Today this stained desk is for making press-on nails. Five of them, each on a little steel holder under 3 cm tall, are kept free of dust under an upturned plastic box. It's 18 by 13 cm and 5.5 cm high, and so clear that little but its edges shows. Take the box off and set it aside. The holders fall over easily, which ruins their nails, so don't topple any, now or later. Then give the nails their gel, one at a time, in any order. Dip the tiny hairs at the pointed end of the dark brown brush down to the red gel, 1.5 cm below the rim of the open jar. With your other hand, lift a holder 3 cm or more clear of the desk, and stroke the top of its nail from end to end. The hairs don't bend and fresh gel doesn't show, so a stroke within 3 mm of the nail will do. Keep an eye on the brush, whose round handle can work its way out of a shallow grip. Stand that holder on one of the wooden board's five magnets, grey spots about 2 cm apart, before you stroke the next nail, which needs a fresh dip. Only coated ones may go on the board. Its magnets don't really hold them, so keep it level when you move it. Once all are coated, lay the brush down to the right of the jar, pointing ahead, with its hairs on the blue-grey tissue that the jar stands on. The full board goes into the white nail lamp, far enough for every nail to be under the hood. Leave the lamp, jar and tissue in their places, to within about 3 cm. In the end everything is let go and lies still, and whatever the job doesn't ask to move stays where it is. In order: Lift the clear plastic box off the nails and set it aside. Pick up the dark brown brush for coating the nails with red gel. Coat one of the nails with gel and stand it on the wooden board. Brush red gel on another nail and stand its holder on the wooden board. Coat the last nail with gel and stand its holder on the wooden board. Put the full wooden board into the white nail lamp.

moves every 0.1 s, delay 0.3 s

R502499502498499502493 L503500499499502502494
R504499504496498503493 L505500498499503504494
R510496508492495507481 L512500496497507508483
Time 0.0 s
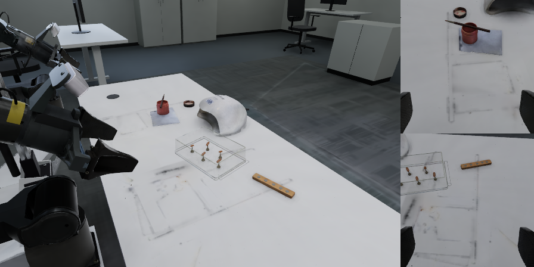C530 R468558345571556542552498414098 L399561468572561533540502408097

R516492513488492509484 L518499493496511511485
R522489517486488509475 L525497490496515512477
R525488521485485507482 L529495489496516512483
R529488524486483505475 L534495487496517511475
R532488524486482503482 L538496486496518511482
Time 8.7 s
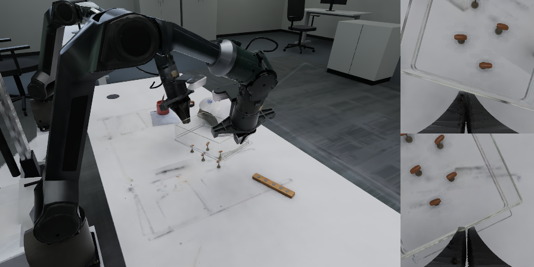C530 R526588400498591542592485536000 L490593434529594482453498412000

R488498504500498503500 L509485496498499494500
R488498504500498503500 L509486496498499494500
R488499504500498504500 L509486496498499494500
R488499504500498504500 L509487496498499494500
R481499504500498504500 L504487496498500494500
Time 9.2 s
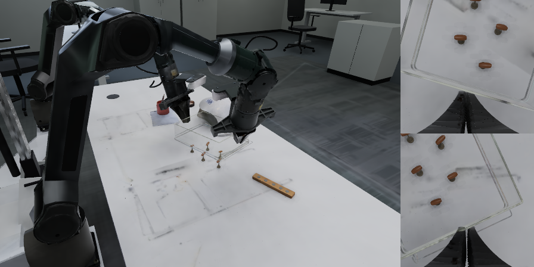C530 R525588400498591542592485536000 L490592434530594482453498412000

R475500504500499504500 L498487497499501495500
R461501503500501504500 L485489497499502495500
R452503503500502503500 L476491497498503495500
R457502504501502503500 L479492496498503494500
R457502504501502503500 L479492496498503494500
R455501504502503502500 L477492496498503494500
R455501504502504502500 L477492496498503494500
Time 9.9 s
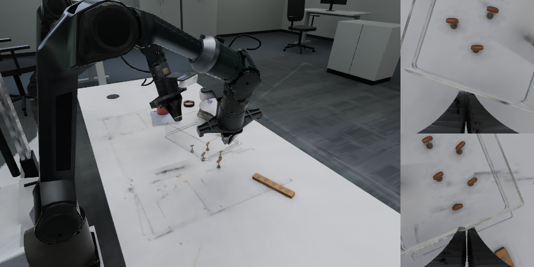C530 R517588399498591541593487535000 L484591434529594482451498413000

R454501504502504503500 L475492496498503495500
R453500504502504503500 L474492495497503494500
R456500504502504503500 L476492495497503494500
R455501504502504502500 L476493495498503494500
R454502504502505502500 L475494495498503494500
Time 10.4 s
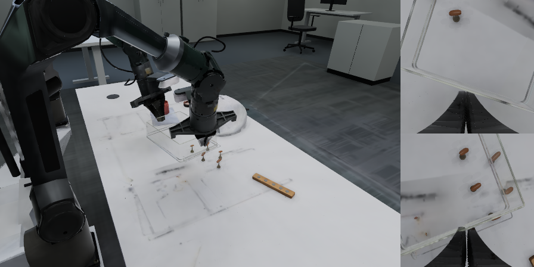C530 R500589397500591541594487531000 L468592435528594480446498416000

R457502504502504502500 L477494495498502494500
R457504504502504502500 L477497494497502494500
R457507504502503501500 L477499494497502494500
R459508504502503501500 L478500493498502494500
R460508504502503500500 L478501493498501494500
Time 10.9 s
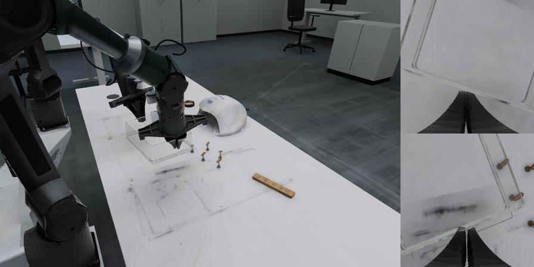C530 R483590397500591541596488526000 L453593436526594478442497419000

R461507506503504499500 L477501494497501494500
R466505509505504498500 L478502494497501494500
R472503512507505498500 L477505494497501495500
R479499516509505497500 L476507494498501496500
R486496520510505496500 L475509495
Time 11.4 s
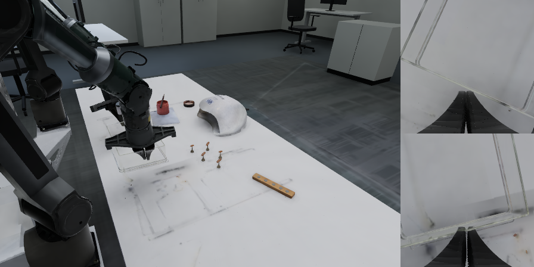C530 R463597393497594535596493526000 L439596436527593477439498421000

R496492522511505495500 L481507496
R503492524512504495500 L485509497
R505494524512504496500 L487511498
R506495524512503496500 L486513498
R507494524511503496500 L488511498499502503500
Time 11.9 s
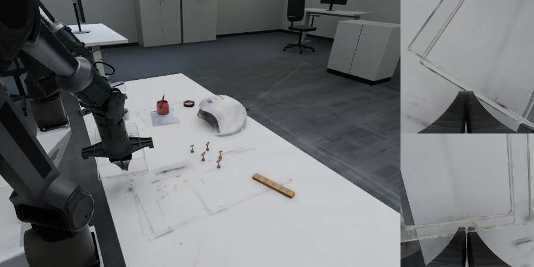C530 R451602390497595532597495524000 L432599435532591475439500421000

R509494524511502496500 L490511497499502503500
R510495524511502496500 L490512497499502504500
R510497524511502496500 L490513497499502504500
R510496523510502497500 L490512497499502505500
R510496523510502497500 L490511496499502504500
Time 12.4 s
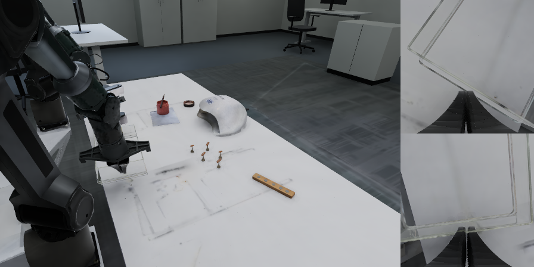C530 R450605390499595533597494522000 L431601435535590475439502421000

R510496523510502497500 L490510496499502505500
R511494522510502496500 L489509495499502505500
R511491522510502496500 L488507494498503505500
R511490522510502496500 L488506493498503505500
R511490522510502496500 L488505493498503505500
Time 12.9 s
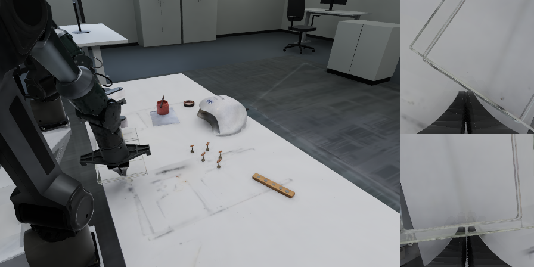C530 R449607390498594533597494522000 L432604436536590477440503420000

R511490521510502496500 L488505493497503505500
R511490521510502496500 L487506493498503505500
R511490521509502496500 L488505493498503505500
R511490522509502496500 L488505493498503505500
R511490522509501496500 L487506493497504505500
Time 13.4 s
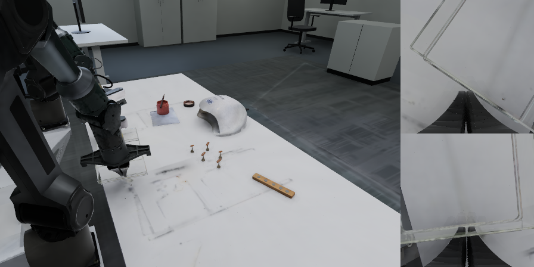C530 R449608390498594534597494522000 L432604436536591477440503420000

R511490522510501496500 L487506493498504505500
R511490522510501496500 L487505494498504505500
R511489522510501496500 L487505493497503506500
R511489522509502496500 L487505493497503506500
R512489522509502496500 L487505493497503506500
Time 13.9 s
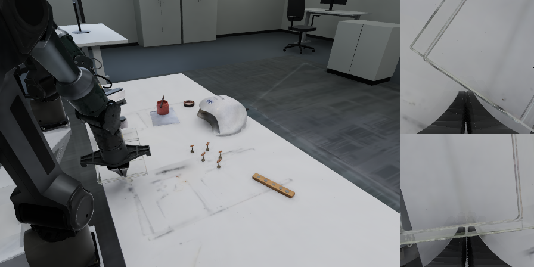C530 R449608390499594534597494522000 L432604436536590477440504420000

R514489517509502496500 L485505496497503506500
R516489511509501497500 L485504500498503505500
R518489507509502497500 L484504504498503504500
R518490501508502497500 L484503507499502504500
R515488497505502497500 L486499506499502503500
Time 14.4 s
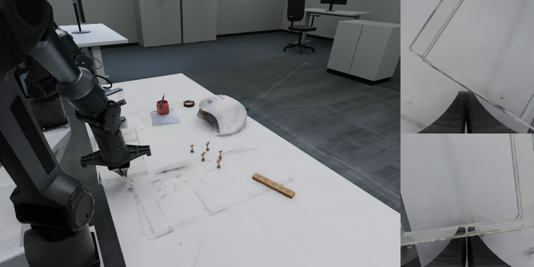C530 R450608391499594534597493522000 L431604436535591476440502420000

R512487493502501498500 L488496507
R512482490501503499514 L488488510500499502514
R514478488501505499508 L488481512500497502506
R519482493504511499514 L492482514498491501511
R524490496506515499509 L496487515497486500509
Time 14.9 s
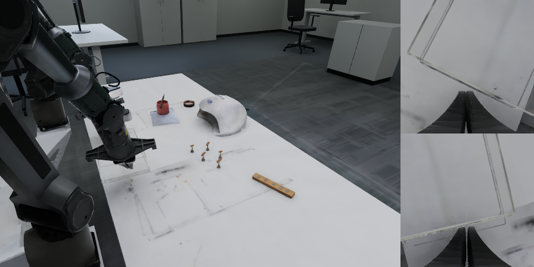C530 R454602392501590543597490520002 L428602437533590473437500422002

R528498500508519499510 L501494515496481499515
R530502501510522498506 L503499515495478498509
R532504503511524498500 L504502516495476497505
R533505503511524499500 L504504517495475497500
R534506503511523498500 L505504517494475497500
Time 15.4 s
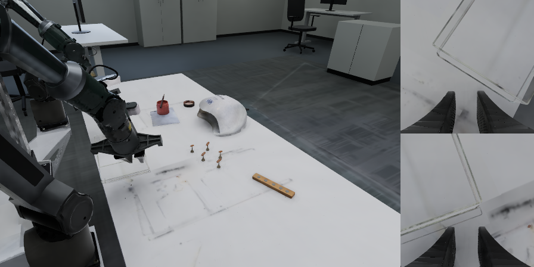C530 R459597391507588548599489507020 L428595440537589474446498416019

R535507502511523498500 L506503517494475497500
R536507502511524498500 L505503517493475497500
R537506502511524498500 L505503517493475497500
R538506502511524497500 L505504518493475497500
R539506502511523496500 L505504518494476497500
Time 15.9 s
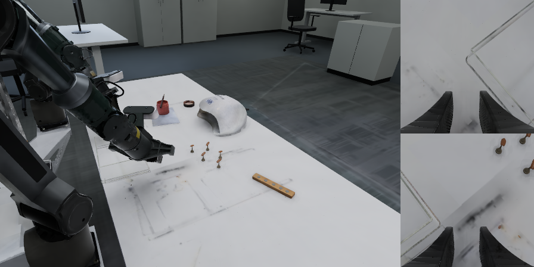C530 R472599394526578556595489471023 L432595446551584483478493403023

R540506501512523495500 L504506518494475497500
R541505501513522494500 L504507519494475498500
R542504502513522493500 L504507520494475498500
R542503502514521492500 L504507520494475498500
R542501503515520490500 L504507520495476497500
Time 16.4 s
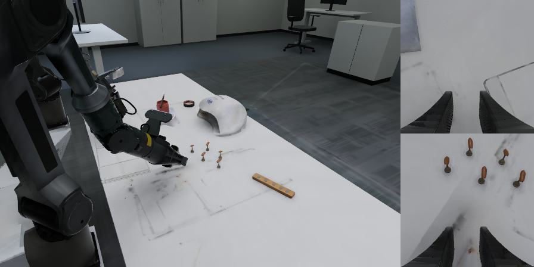C530 R486601397547568556581493442023 L437593451562579493510484402023

R541500504515518489500 L505506521495476497500
R533498503512514491500 L506505521496475496500
R525497502510510493500 L506504521496475496500
R516497499506506495500 L508502521496475495500
R511498497503504497500 L509501521497475494500
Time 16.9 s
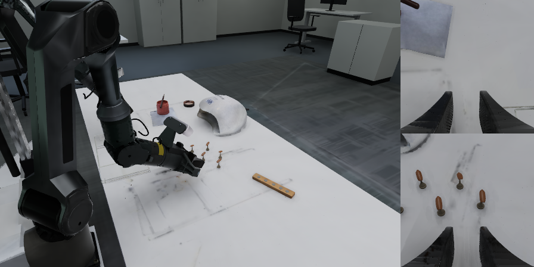C530 R500604399567553552562497422023 L441594456566575507539474412023

R507498496501502498500 L509501521498475493500
R506498497 L508500522498476493500
R506498497 L508500522499476492500
R506498497 L507500521499476492500
R504499497 L507500521500476492500
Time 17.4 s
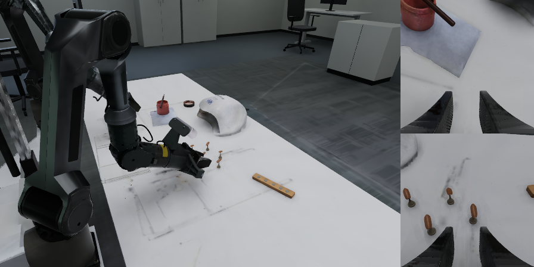C530 R504604400573547550557499418023 L445594462567571523561466428023

R502499499 L507500521501476492500
L506500521502476491500
L506500521502477491500
L505500521503477490500
L505499521503477490500
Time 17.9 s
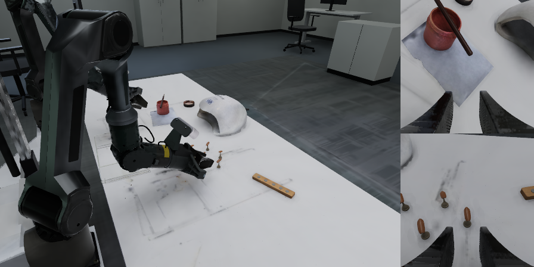C530 R505604399574546549556499417023 L450594469563563545577455454023

L504499520503478489500
L503499518504481490500
L501500515504485493500
L501500514504487494500
L500499514504487494500
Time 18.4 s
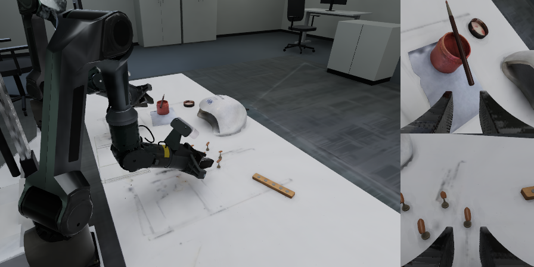C530 R505604399574546549556499417023 L454593474555553565580444478023

L500499514503487493500
L499499513503488494500
L499500512503490496500
L497500510503493498500
L496501509503496500500
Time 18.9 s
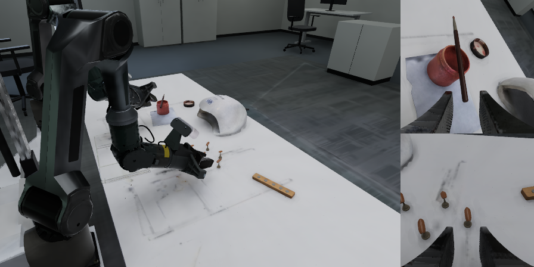C530 R505604399574546549556499417023 L456593477549545575576435490023

L495501508503498501500
L496501508503498501500
L496500507502498501500
L496500507502499501500
L496500506
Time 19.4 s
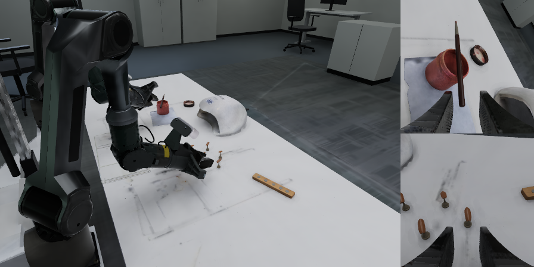C530 R505604399574546549556499417023 L457593478546543578573432494023

L497501505
L497501504
L498501502
hold
hold
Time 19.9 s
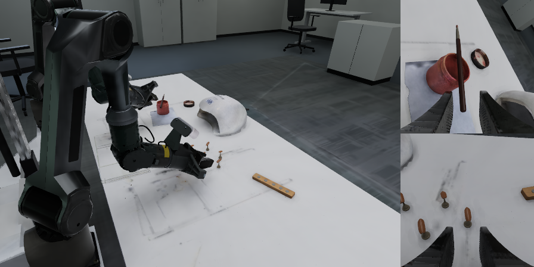C530 R505604399574546549556499417023 L457593479545542579574433494023

hold
L502503502500499500500
L505506505500497500500
L510511509499495498500
L515512510498494497500
L514509507498496496500
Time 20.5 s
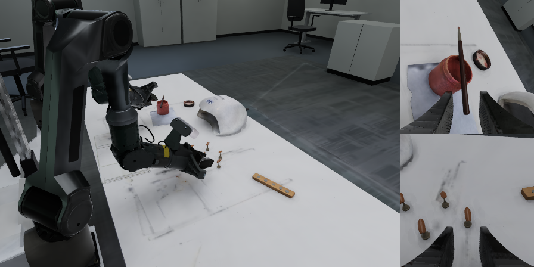C530 R505604399574546549556499417023 L456594480544542580575434494023

L514508505498497497500
L513508504498497497500
L513508504497497498500
L511506503497498498500
L510505502498499498500
